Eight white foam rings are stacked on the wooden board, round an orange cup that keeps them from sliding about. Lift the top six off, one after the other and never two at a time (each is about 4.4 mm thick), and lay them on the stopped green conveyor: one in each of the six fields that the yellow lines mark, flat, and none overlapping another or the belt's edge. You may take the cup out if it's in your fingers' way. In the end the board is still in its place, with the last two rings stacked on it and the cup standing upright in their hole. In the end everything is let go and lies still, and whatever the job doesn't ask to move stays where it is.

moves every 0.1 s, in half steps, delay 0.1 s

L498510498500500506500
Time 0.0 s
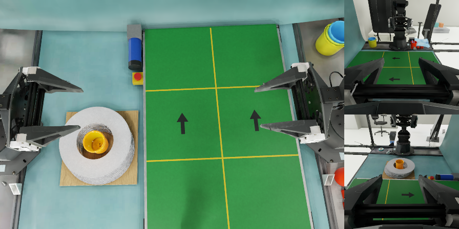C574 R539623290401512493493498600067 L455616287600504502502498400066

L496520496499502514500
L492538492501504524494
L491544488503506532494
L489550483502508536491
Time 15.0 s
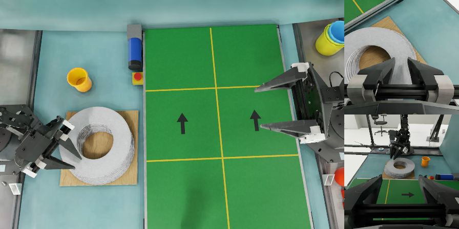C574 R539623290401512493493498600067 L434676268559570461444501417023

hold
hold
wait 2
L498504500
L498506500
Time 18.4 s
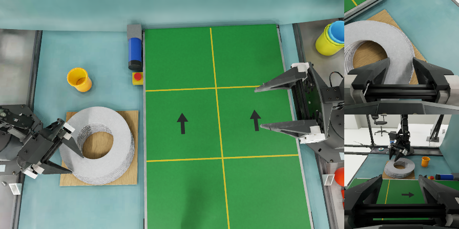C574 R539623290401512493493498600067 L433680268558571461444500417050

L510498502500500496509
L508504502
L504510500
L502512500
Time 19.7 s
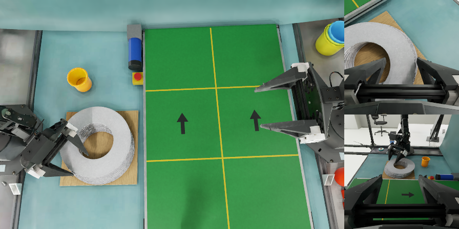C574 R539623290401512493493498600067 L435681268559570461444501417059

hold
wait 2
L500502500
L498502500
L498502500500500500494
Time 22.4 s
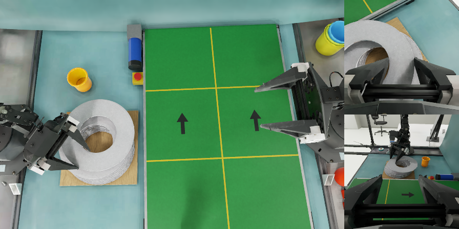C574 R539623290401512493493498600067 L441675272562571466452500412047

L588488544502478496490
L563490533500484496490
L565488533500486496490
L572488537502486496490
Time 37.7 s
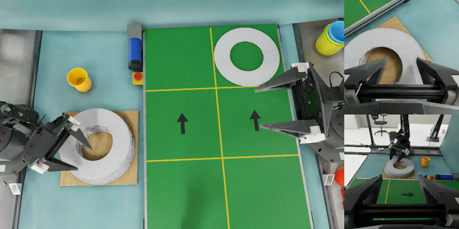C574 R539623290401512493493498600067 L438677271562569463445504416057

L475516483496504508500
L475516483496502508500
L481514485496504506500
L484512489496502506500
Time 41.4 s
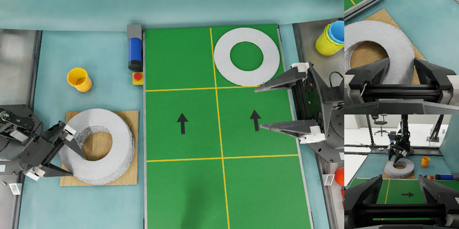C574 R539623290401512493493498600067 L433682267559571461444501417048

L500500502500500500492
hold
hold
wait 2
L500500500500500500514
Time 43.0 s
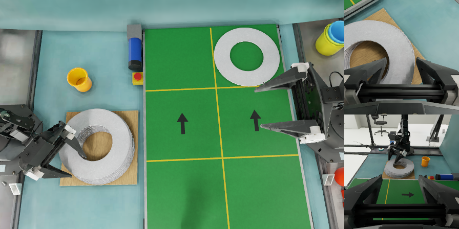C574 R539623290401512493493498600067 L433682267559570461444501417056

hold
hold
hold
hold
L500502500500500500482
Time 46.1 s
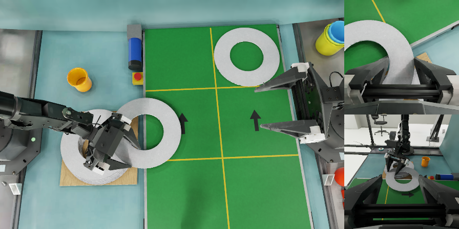C574 R539623290401512493493498600067 L475678273563572470458499409048

L570482505
L582482508
L596480510500498494490
L570480507502500494490
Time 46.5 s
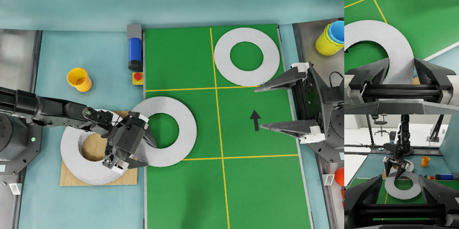C574 R539623290401512493493498600067 L487678273563572471459499409048

L572478509502500492490
L584476512502500492490
L599474514502498492490
L572474509502500492490
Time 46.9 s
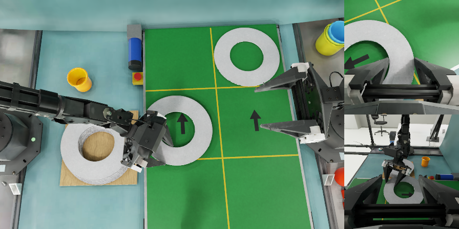C574 R539623290401512493493498600067 L498678275563572471460498408048

L572474509504500492490
L584472512502500492490
L598470512502500492490
L574470509502500492490
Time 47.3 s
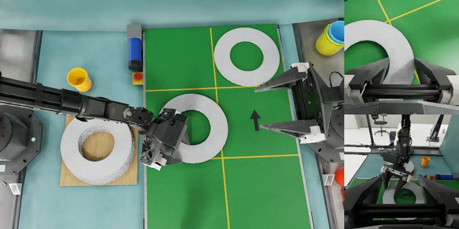C574 R539623290401512493493498600067 L509679276563573472461498408048

L574466511504500490490
L586464512502500490490
L599464514502500490490
L574464511502500490490
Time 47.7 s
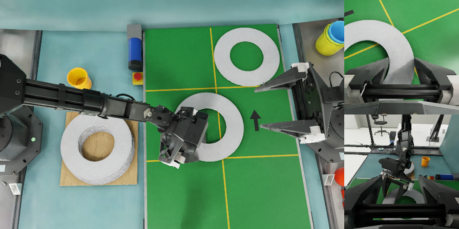C574 R539623290401512493493498600067 L520679277562573472461498408048

L575462513504500490490
L588460512504500490490
L599456514503500488490
L574456509503502488490
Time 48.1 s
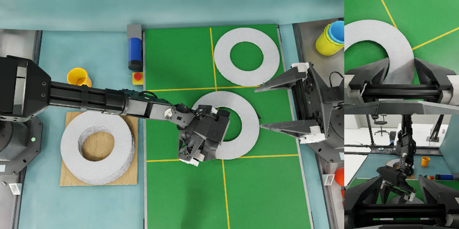C574 R539623290401512493493498600067 L531680279562573472461498408048

L570452511503500488490
L570452511503500488490
L572450509503500488490
L564450511503500488490
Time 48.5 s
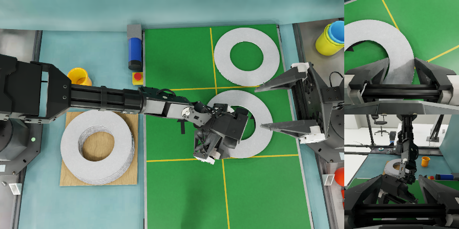C574 R539623290401512493493498600067 L540680280561573471460497408048

L556446508503500486490
L544448508503498488490
L540446506503498488490
L540446506503500486490
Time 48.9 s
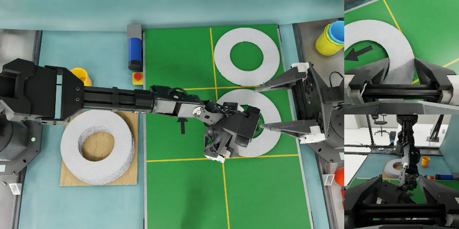C574 R539623290401512493493498600067 L544680281561574472460498408048

L540444506503500486490
L540444506501498486490
L540442506501498486490
L538442506503498486490
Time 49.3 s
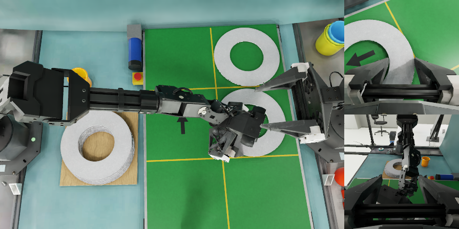C574 R539623290401512493493498600067 L547681281561574471460498408048

L530444505503498488490
L526444505503498488490
L522442503501500486490
L522444503501500486490
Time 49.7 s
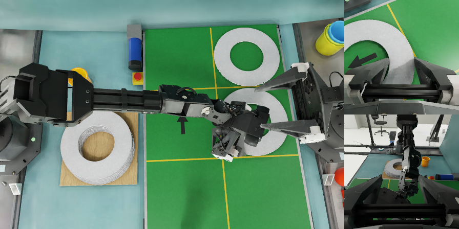C574 R539623290401512493493498600067 L549681281561574472460498408048

L522444501501498486490
L522442503501498486490
L518450501501500488490
L512458501500500492490
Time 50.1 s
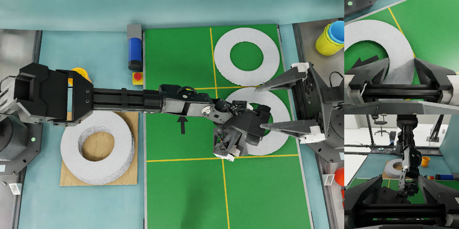C574 R539623290401512493493498600067 L550679281563572472460499408048

L510462500500500492490
L506470500
L504482500
L502490500
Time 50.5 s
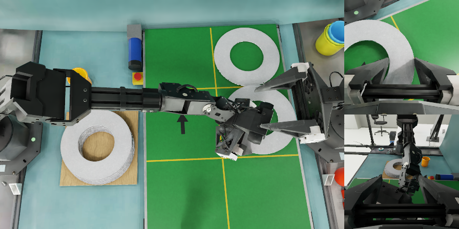C574 R539623290401512493493498600067 L551674281565570472460500408048

hold
hold
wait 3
L498510502
L498520504
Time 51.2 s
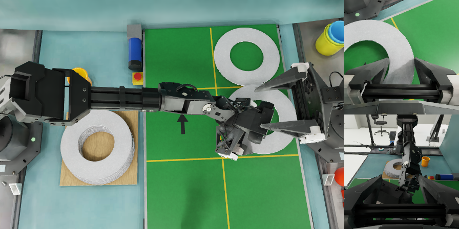C574 R539623290401512493493498600067 L551674281566570472460501408048

L498530504
L496538506
L492546504500498506490
L490548504500498508490
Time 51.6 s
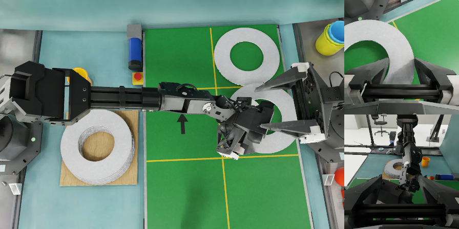C574 R539623290401512493493498600067 L553673282568568472460503408048

L490552504498498508490
L488560503498498508490
L488564501500500510490
L486564501500500510490
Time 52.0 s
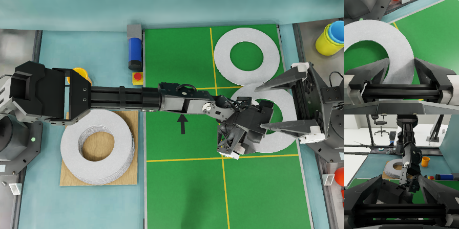C574 R539623290401512493493498600067 L553674282569567472460503408048

L486564501500500510490
L488558499500500510490
L486558499497498512490
L486554499499500512490
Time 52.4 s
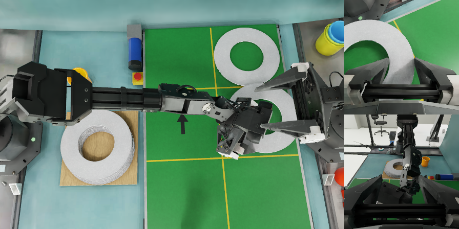C574 R539623290401512493493498600067 L553675282569567473460503408048

L486552499500500510490
L488552499498500510490
L488552499498498510490
L488540499498498508490
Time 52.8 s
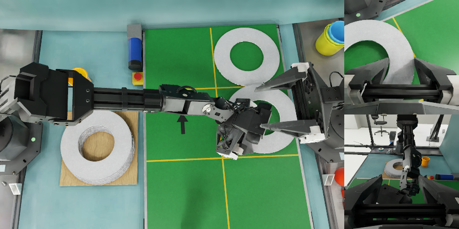C574 R539623290401512493493498600067 L552679282567569472460502408048

L492524500
L496512500
L498506500
hold
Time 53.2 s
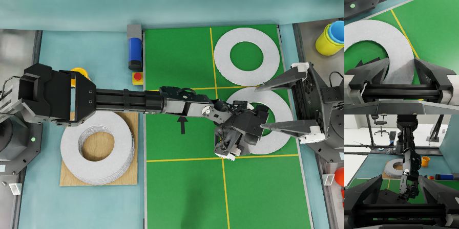C574 R539623290401512493493498600067 L551681282566570472460501408048

hold
hold
hold
L500498500500500500514
L500500500500502500511
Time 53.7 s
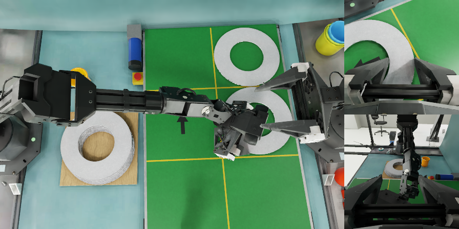C574 R539623290401512493493498600067 L551682282566570472461501408050

L500500500500502500507
hold
hold
hold
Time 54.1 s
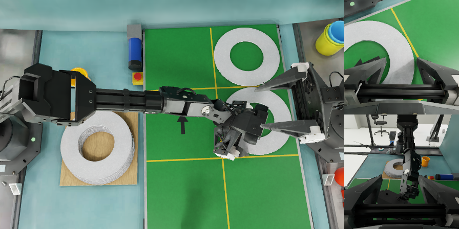C574 R539623290401512494493498600067 L551682282565570472461500408058

L502484500
L502472500
L504460502
L506448502
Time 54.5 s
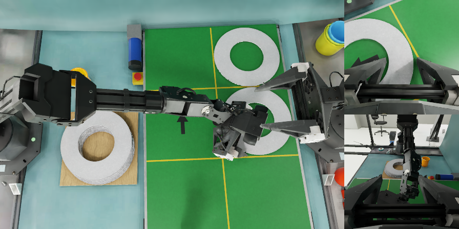C574 R539623290401512494493498600067 L550683282563572471460499408058

L488442497502500494500
L470436495502500492500
L446444492500500492500
L431460487500500494500
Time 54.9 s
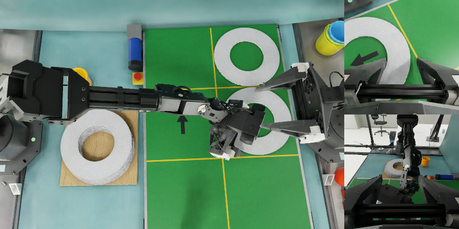C574 R539623290401512493493498600067 L545679282563572472460500409058

L425470487
L423472485
L421474484498502496500
L419476484
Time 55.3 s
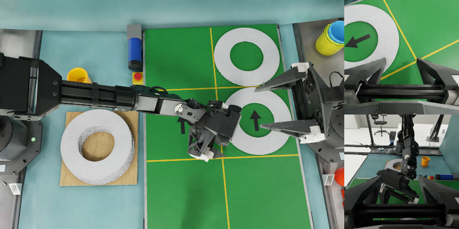C574 R539623290401512493493498600067 L531677281564572472459500409058

L417480486
L417484484498500496500
L415486484
L444488488
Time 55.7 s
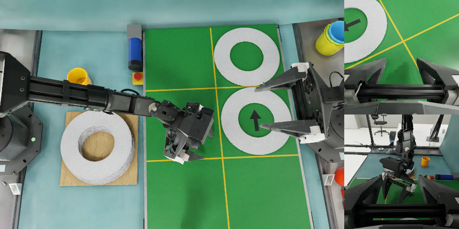C574 R539623290401512494493498600067 L516677279564571471458501409058

L444490488498502500500
L433494485
L417494482
L413494482498504500500
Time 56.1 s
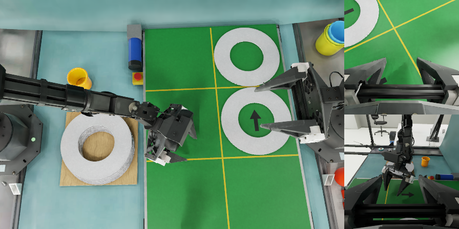C574 R539623290401512494493498600067 L506676278564571471457501410058

L413496482
L413496482498504500500
L411500480
L411502480498504500500
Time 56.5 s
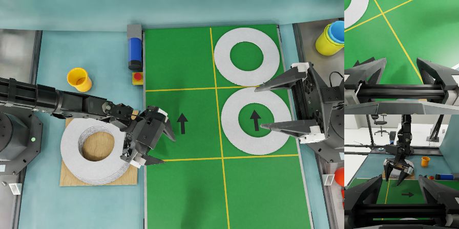C574 R539623290401512494493498600067 L491675276564570470456502410058

L411504480498506502500
L409504478496508502500
L407506480496508502500
L407508480496508502500
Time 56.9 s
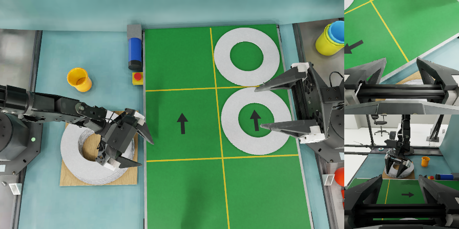C574 R539623290401512494493498600067 L476675273564570468452503412058

L409510482498506504500
L409508484498508504500
L409508484498510504500
L405512484498510504500
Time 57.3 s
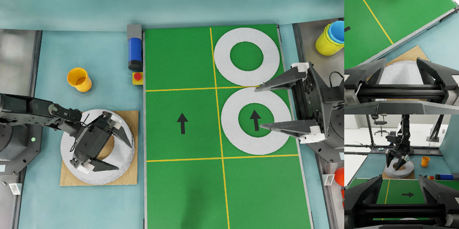C574 R539623290401512494493498600067 L462675271562570465449503414058

L405516484498512504500
L407516482498512504500
L435516487498508506500
L443518487498506506500
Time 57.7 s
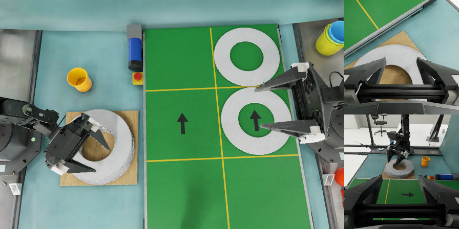C574 R539623290401512494493498600067 L449675270561569462445504417058

L441524487498504506500
L441524487498504506500
L448524490498504506500
L456520490496504506500
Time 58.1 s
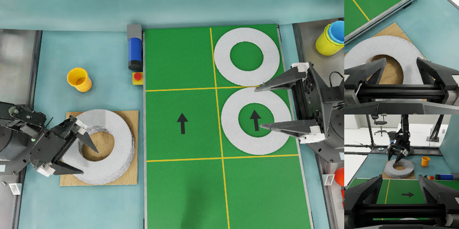C574 R539623290401512494493498600067 L441677269561570462443504418058

L466518490496502506500
L468518491498502506500
L470518491498502508500
L470520491498502508500
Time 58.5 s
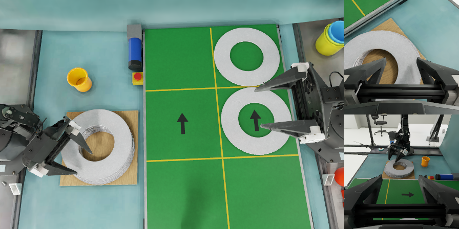C574 R539623290401512494493498600067 L438678268561569461443504418058

L470520491498502508500
L468520491496502508500
L472518491498502508500
L478516493498502506500
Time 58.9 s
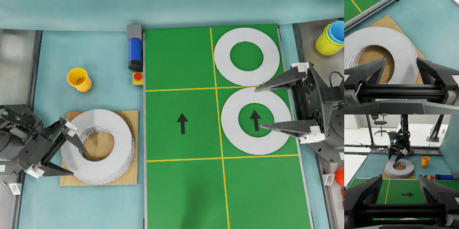C574 R539623290401512494493498600067 L435679268561569461443504418058

L482514493498502506500
L484514493496502508500
L486512493496502508500
L486514493496502508500
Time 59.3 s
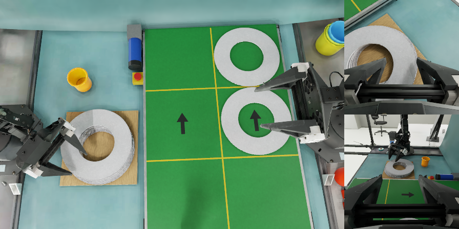C574 R539623290401512494493498600067 L434679268561569461443505418058

L486514491496502508500
L490510494498500506500
L494506496
L494504498
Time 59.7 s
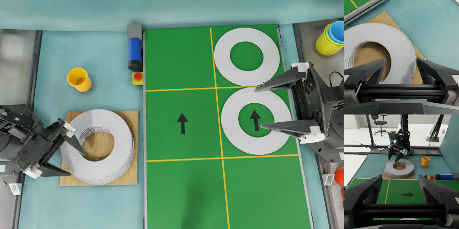C574 R539623290401512494493498600067 L433680267559570460443502418058

L496504498
hold
hold
hold
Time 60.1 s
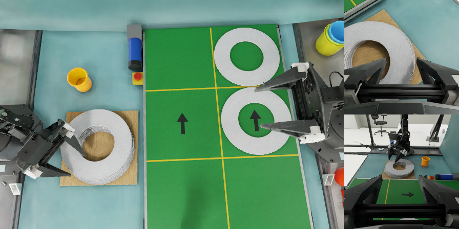C574 R539623290401512494493498600067 L433681267559571460443501418058

hold
L504502496
L508508496
L506508496
L508508498
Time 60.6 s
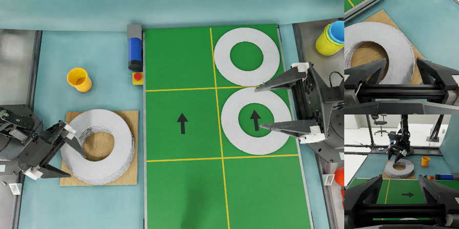C574 R539623290401512494493498600067 L433682266558571460442502419058

L508508500
L506508500
L506504500
L504502498
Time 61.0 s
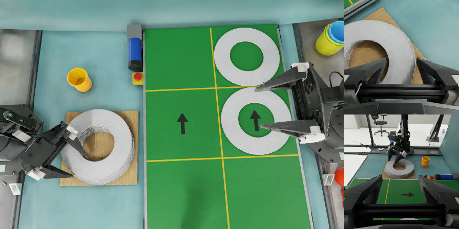C574 R539623290401512494493498600067 L434684267558571460442502418058

hold
hold
hold
hold
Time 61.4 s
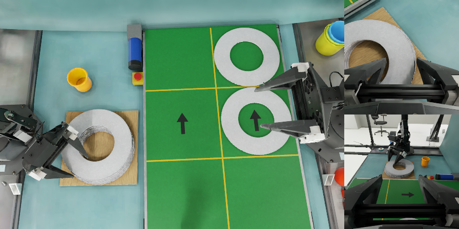C574 R539623290401512494493498600067 L434684267558571460443501418058

hold
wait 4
L502498500500500500481
L502498500500500500481
L502498502500500500488
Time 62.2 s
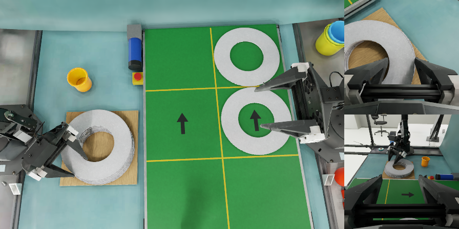C574 R539623290401512494493498600067 L434684266558571460442501418048

L502498502500500500491
L502498502500500500491
L504498502500498500491
L504498502
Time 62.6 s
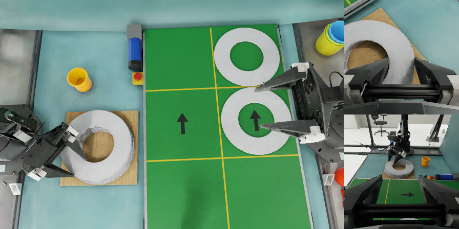C574 R539623290401512494493498600067 L434684266558571459441501419048

L502500502
hold
hold
hold
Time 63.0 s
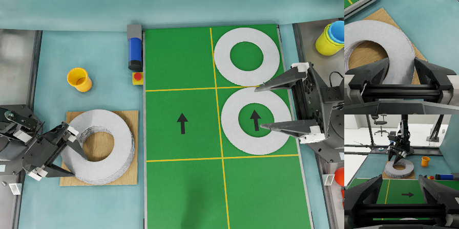C574 R539623290401512494493498600067 L434683266558571460443501418048

L502476498
L504452498
L532456491
L559474485506508496490
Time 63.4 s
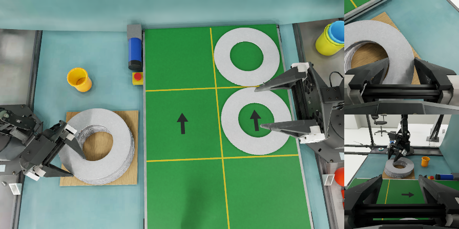C574 R539623290401512494493498600067 L436677266559570460444500417048

L567486479504506498490
L573490477
L577494477
L581496476
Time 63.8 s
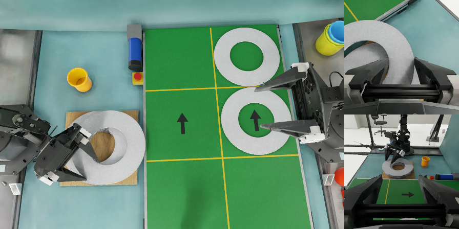C574 R539623290401512494493498600067 L448676262558571460442501418048

L559498483
L559496481
L569496479500502498490
L579494473
